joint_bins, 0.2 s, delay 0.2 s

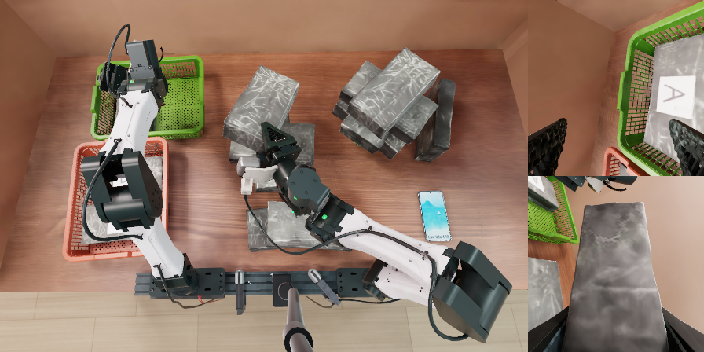R joints 53 77 40 34 24 -70, 312 41 289, 88 47 -6, 20 -25 95, 49. L joints 5 117 94 -23 -46 29, 506 427 206, 40 76 -51, 15 -61 -78, 88. Camera 15 26 913, 31 2 -95, 0 -100 -2

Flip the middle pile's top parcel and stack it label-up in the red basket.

127 129 138 117 127 141 19 132 107 112 138 142 135 255
